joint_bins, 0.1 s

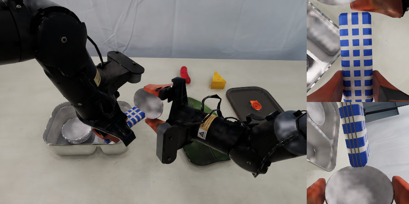R joints 34 104 -31 -20 -59 -69, 318 -5 151, 62 76 -20, 28 2 96, 77. L joints -44 88 -67 -2 62 5, 236 69 169, 16 -16 -97, -72 -70 0, 34. Camera -7 -6 485, 71 -1 -70, 1 -100 2

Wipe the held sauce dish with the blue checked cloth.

128 128 128 128 128 128 166 129 136 121 128 127 131 52
